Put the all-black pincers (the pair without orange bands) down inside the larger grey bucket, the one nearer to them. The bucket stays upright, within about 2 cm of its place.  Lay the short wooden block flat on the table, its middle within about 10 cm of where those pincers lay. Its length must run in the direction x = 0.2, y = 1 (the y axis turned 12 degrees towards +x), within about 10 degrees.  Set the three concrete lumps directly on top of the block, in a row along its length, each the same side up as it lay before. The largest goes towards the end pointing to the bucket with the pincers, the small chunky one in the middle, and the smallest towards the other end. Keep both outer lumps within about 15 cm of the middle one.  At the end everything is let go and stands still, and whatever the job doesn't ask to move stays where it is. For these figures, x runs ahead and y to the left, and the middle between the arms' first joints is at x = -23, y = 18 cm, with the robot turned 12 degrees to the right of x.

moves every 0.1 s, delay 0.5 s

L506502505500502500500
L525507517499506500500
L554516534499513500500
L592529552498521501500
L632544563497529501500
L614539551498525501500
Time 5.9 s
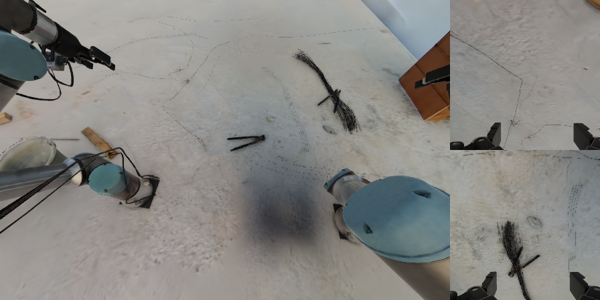C560 R659586352504588548401498511088 L377585391506586550401499513087

L643554549497530502500
L609542532498523501500
L643560527498529501500
L611548517499523501500
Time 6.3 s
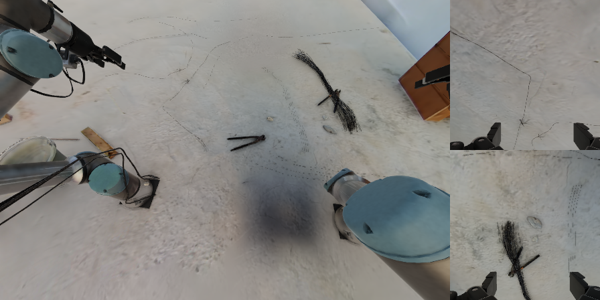C560 R659586352504588548401498511088 L392589400511587548403499525087

L647569507498530501500
L615555501499524501500
L648579486498531502500
L614563485498524501500
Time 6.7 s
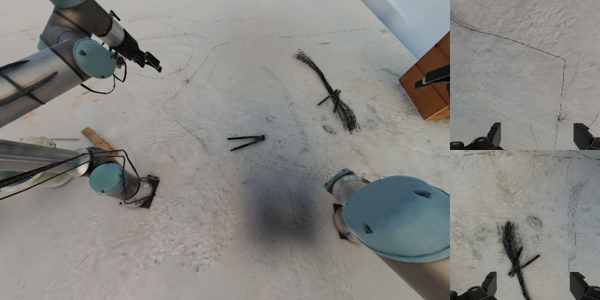C560 R659586352504588548401498511088 L427602411522588542412499548087

L642585466498530502500
L608566469499523501500
L629586449499529501500
L597567457499522501500
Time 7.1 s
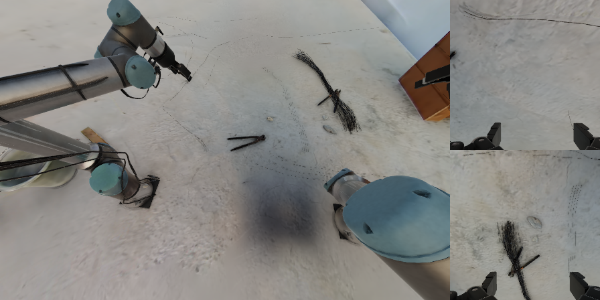C560 R659586352504588548401498511088 L454615413529589536423499564087

L611585437499527501500
L582566449499521501500
L590579433499524501500
L565560448499518501500
